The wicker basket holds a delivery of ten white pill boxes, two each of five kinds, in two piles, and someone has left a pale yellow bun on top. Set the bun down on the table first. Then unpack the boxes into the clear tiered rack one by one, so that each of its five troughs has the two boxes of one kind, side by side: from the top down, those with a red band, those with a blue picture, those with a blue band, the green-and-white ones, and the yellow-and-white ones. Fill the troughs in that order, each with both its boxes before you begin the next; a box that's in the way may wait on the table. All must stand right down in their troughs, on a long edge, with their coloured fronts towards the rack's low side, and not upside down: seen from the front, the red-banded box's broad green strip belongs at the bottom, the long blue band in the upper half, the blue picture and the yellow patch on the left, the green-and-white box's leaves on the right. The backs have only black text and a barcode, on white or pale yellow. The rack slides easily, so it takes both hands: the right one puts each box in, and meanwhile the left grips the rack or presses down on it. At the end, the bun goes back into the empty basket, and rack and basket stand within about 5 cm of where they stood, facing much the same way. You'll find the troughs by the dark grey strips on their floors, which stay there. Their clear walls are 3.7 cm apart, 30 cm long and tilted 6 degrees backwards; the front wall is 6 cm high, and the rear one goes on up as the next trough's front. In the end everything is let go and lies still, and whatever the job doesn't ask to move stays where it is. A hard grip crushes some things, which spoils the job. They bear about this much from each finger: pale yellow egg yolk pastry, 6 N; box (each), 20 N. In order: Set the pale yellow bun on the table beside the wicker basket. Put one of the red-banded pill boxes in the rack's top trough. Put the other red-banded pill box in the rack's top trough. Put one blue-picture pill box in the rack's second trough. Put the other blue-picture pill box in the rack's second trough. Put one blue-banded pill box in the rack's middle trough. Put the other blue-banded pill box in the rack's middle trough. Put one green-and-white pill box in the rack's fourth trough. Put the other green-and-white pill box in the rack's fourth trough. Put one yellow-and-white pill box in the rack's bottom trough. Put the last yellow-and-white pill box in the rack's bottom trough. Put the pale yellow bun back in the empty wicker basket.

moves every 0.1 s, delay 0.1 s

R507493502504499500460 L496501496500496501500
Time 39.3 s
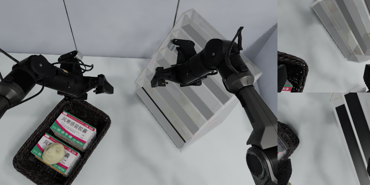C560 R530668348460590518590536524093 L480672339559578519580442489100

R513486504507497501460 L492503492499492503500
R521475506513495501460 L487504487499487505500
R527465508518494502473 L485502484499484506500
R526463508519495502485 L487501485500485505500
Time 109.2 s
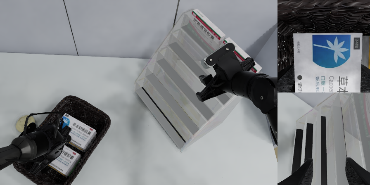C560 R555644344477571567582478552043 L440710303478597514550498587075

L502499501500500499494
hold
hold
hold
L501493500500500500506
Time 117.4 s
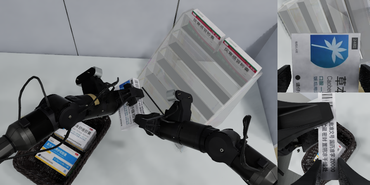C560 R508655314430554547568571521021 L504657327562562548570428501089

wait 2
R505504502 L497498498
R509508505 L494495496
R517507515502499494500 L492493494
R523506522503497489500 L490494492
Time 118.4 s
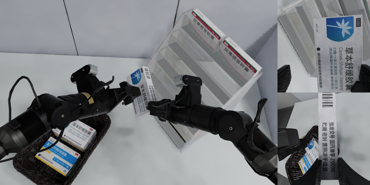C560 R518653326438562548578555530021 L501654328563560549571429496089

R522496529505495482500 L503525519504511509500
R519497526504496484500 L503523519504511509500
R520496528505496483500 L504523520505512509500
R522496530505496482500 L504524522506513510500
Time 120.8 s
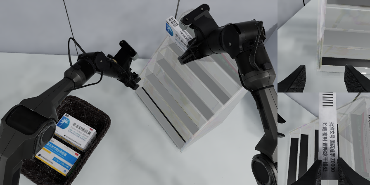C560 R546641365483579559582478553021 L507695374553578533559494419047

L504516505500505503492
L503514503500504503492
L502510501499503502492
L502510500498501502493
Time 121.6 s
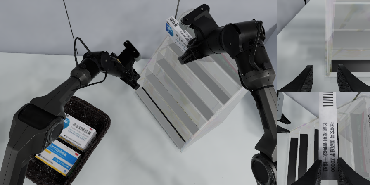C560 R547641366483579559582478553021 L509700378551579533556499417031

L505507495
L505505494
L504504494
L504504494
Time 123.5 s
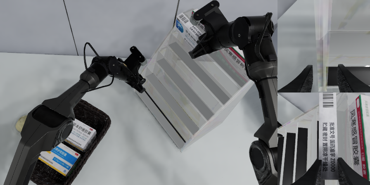C560 R556644374485579559582476553021 L514709378552580530555496417028

R497497500 L501498502502500500492
R496496499 L501498502502500500492
R496496499 L501498502501500500492
R496496499 L501498503501500500492
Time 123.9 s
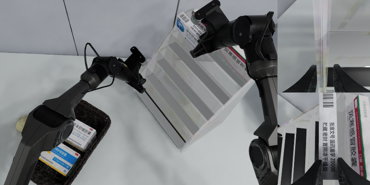C560 R556644374484579559582477553021 L514709378552580530555496417018

R497498499 L500498502501500500492
R498499499 L500499501501500500494
L500500500500500500495
L500500500500500500495
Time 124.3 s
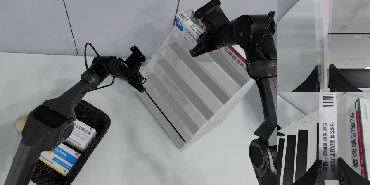C560 R555644374483579559582478553021 L514709379552580531555497417007

L500500500500500500495
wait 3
R501504501 L501500499500500500506
R501508501498500500500
R501516502496501500500
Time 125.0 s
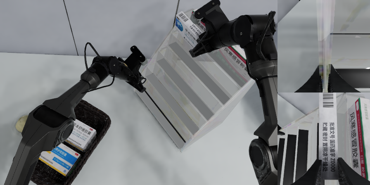C560 R555644374483579559582478554021 L514709379552579532555497417004

R502523503494501500500
R502527503493501500500
R502528503493501500500
R502527502493502500500
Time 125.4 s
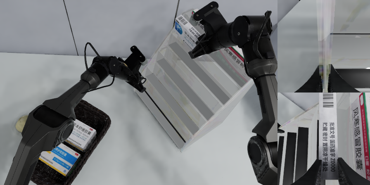C560 R555650375483582555582481554021 L514709379552579532556497417004

R502525501493502500500
R502521501494501501500
R502518500495501501500
R501513499496501500500
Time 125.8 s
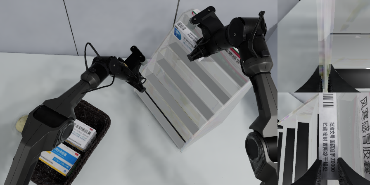C560 R556654375483584552582483554021 L514709379552579532556497417004

R501510499497501500500
R500508499498501500509
R501507499498501500509
R501506499498501500506
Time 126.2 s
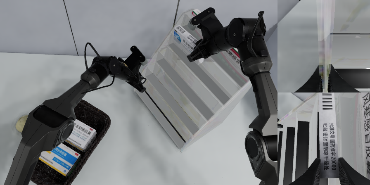C560 R556655375483584551582484554029 L514709379552579532556497417004

R501506499
R500506499
R500505499
R500504499 L500500500500501500529
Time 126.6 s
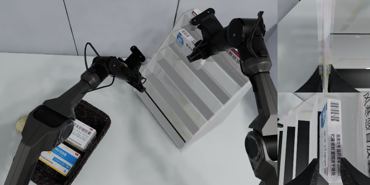C560 R556656375483585550583484554029 L514709379552579532555497417009

R500503499 L500501500500501500529
R501502500 L499500501500500500518
L496500503
L495500503
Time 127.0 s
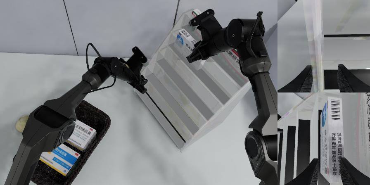C560 R556657375483585550583485554029 L515709378552580531554497416032

L495500503
L496500503
R500495499502499501500 L497500503
R500489498503499502500 L498499502
R494483491504499502500 L495496500
R489475485505499503500 L493492497
R486474472506499502500 L486484491
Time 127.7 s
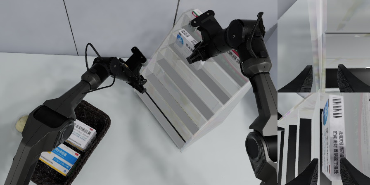C560 R556656373483585549583486554029 L514709378552580530555496416032

R484475464507499502500 L479477488
R486481471506499501500 L483479492
R496482471509499502515 L485482494502496499500
R506483468511499502515 L486486493501493499500
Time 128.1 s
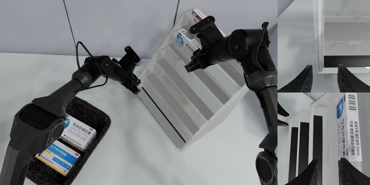C560 R553652361481583552583485554039 L507703374551580531556496417032

R511482463513498503508 L485488490500491499500
R507482474511498502500 L490490493500493499500
R508482475511498503500 L491491494500491500500
R509483470512498504500 L490491493499488500500
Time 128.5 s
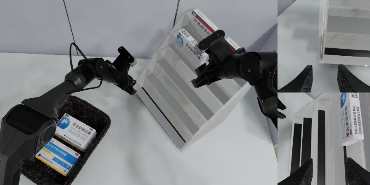C560 R556649350479578558583482554043 L503700371549581534564494423032

R512483463513498504500 L488491491499486500500
R507483473511498503500 L494492492500490500500
R506483476510498503500 L493491489500487500500
R507485476510498503500 L490490485499483499500
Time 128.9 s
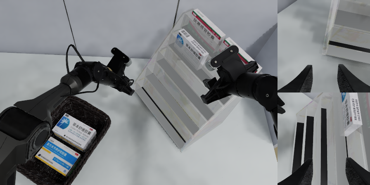C560 R560647340476573564582481553043 L499698367543582538575492434032

R505487482509499502500 L487488482498479499540
R502488491507499501500 L486487481498478499540
R499489498505499501500 L485486481498478499540
R499491500504500501500 L485487481498477499534
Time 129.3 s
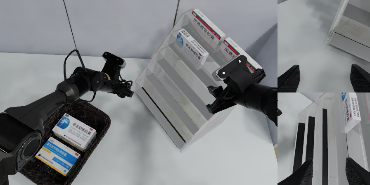C560 R561645337475571566582480553043 L493695360532584544589489455085

R499491500504500501500 L484487481497477499522
R499491500504500501500 L484487480497477499508
R499492500504500501500 L483491479497478500500
R499495501 L483495478497478500500
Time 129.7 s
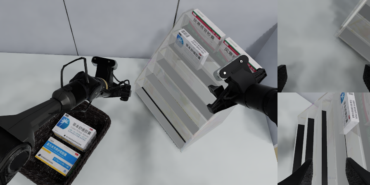C560 R561644337474569568582479553043 L487691355522585548597487478099

R499498501 L482499478496477500500
L482502478496477500500
L482503478496477500500
L482503478496477500500
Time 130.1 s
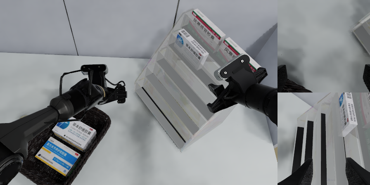C560 R560643337474568569582478552043 L481692348510587548599486504099

L481503478496477500500
L481503478496477501500
L481503477497477501500
L481503477497477501500
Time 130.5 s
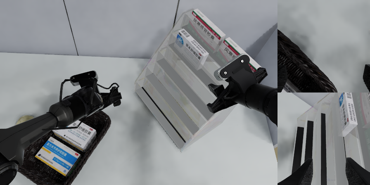C560 R560643337474568569582478552043 L475693341498590544594487531099

L480502477497477501500
L480501478496477501500
L480499478496478501500
L480498477496478501500
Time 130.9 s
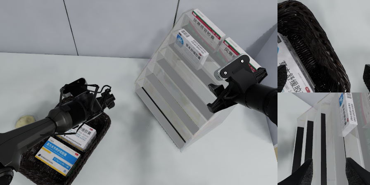C560 R560643337474568569582478552043 L469693334487591539583488555099

L480497476496477500500
L482497477496478500500
L487498482497484501500
L489498485497487501500
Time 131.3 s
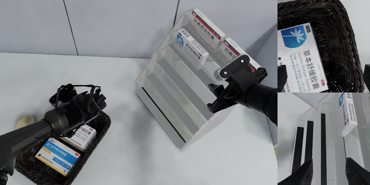C560 R560643337474568569582478552043 L463692327479593531566490575099

L490499486497489501500
L490498487498490501500
L490499489498491501500
L491499491498492501500
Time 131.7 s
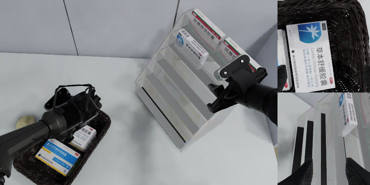C560 R560643337474568569582478552043 L461692324477594526558492581099

L492499492498492501500
L492499491498492501500
L491499491499492501500
L492499494499494502500
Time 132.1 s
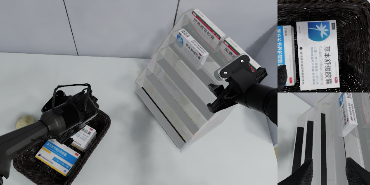C560 R560643337474568569582478552043 L460691322475594523552493585099

L494499496499497502500
L495499498
L496500499
L497500499
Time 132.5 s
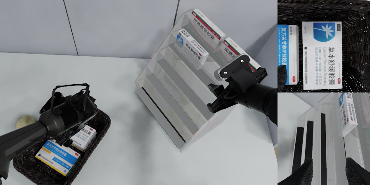C560 R560643337474568569582478552043 L459691321474594522550494587099

L497499499
L497500499
L498500499
hold
hold
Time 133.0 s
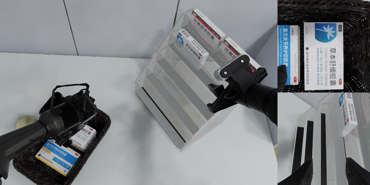C560 R560643337474568569582478552043 L458691321473594521549494587099

hold
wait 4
L495508504499500499495
R500500500 L489516507498500498495
L484527511496500496492
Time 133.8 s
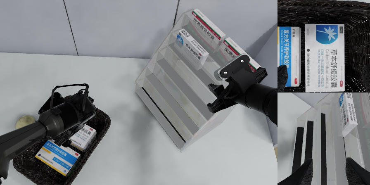C560 R560643337474568569582478552043 L456693321473594521548495587095

L483535513495501495494
L486535512494502495500
L490533510496502495500
L493532509497502496500
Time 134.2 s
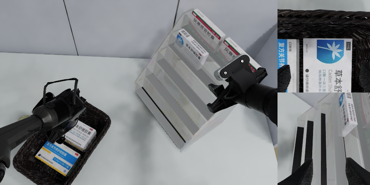C560 R560643337474568569582478552043 L449703325477596516549497587090

L497526506499501497500
L499521504
L501513503
L502508503
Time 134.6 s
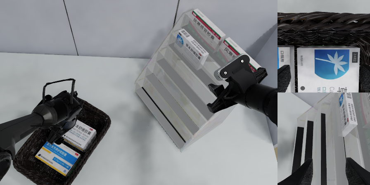C560 R560643337474568569582478552043 L448709326478597515549498587090

L502505503500501499495
L502504502500501500495
L502504502500501500492
L502504502500501499492
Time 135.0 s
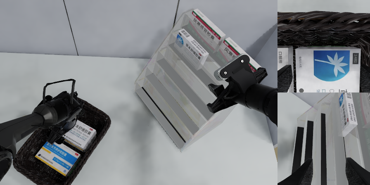C560 R560643337474568569582478552043 L448709326478596515549498587081

L502503502500500499492
L502501501500500499492
L501501500500500500494
hold
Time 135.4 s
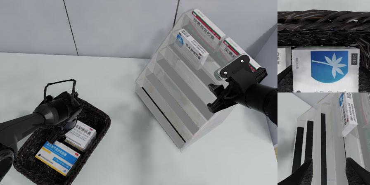C560 R560643337474568569582478552043 L448710326479597515549497587074

hold
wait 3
L501493500
L502486500
L501472500
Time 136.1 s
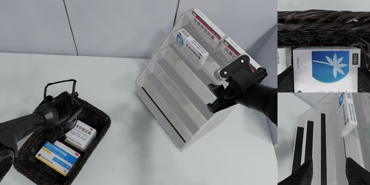C560 R560643337474568569582478552043 L448709326479597515549498587072

L500459499
L499456499
L504455498502503498500
L510455497503506497500
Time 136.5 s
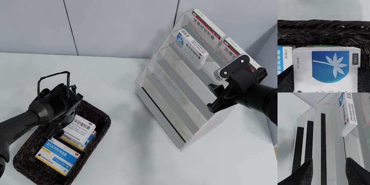C560 R560643337474568569582478552043 L448697327479596516549496587072

L510467497503505497500
R495501495497500503500 L519473497506510495500
R489502491495501506500 L527477497508514492500
R478503482491502513500 L535475497511518490500
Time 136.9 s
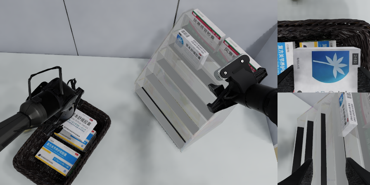C560 R559643336473568568584481552043 L454687327487596525558487580072

R468505474488503519500 L539475497513519489500
R463507470485504522500 L540475497513519489500
R462508469484504523500 L539475498513519488500
R462508469484504522500 L539474498513520488500
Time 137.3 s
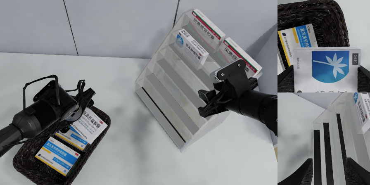C560 R548644328461569561587507548043 L466680327505592538571470564072

R462508468484503522500 L539474497513520488500
R462507468484503522500 L540473497514520489500
R462506468484503523500 L540473497514519488500
R463505470484504523500 L540473497514519488500
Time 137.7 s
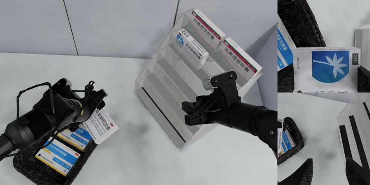C560 R536647318447567552584534542043 L478673327524585548577454543072

R463504471485505523500 L540472497514520488500
R464503473486505522500 L540472496514520488500
R467502475487505520500 L537473496513518489500
R475501482490504516500 L528478497510513491500
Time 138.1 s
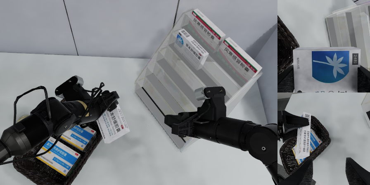C560 R526648310436562546577555532043 L489667326541576551578442523072

R479502488492503512500 L523480497509511492500
R481502492494502510500 L521481497508510493500
R483503493495502508500 L520482497508510493500
R485503494496501507500 L518483497507509494500
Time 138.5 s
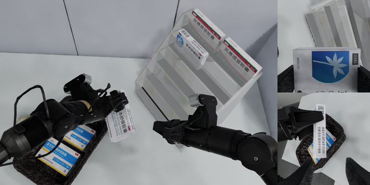C560 R520649306431558544571566525043 L495663326552569551576436510072

R488503496496501506500 L515485497506507495500
R490504499497501504500 L512487498505505495500
R491505501498500502500 L511487498505505495500
R491507502 L511487499505505496500
